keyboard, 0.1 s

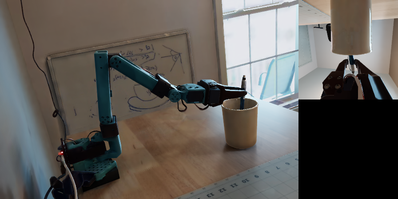R 174 196 543, 97 18 14, -13 -2 99, 14. Camera 324, -5 32 95, 99 15 0

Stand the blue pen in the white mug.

> x14
